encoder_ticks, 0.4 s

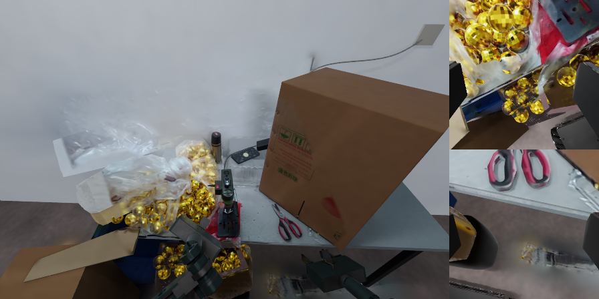R joints -128 71 95 -116 29 31 -14, 415 -352 92, 72 15 -68, 20 -98 0, 80. L joints -81 -106 155 -102 50 93 -17, 456 88 231, 61 7 -79, -42 -82 -40, 68. Torso joints 224. Base. Camera 105 -1 891, 77 -1 -64, -1 -100 0
589,2854,3128,732,2380,2401,1890,80,1126,840,3813,889,2618,3109,1850,68,224,0,0,2048

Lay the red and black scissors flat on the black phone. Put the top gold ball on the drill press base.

589,2854,3128,732,2380,2401,1890,80,1126,840,3813,889,2618,3109,1850,67,224,18,10,2050
